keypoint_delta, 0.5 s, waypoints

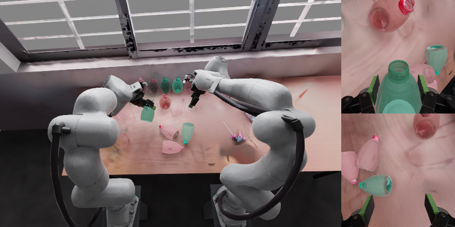R 107 1020 647, -38 91 -14, 23 25 94, 88. L -148 1070 636, 59 81 -1, 75 -55 -35, 69. Camera 1219, -2 87 49, 100 2 0

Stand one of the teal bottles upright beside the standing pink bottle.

R500500500501501504499499496 L469544568519446521619389541
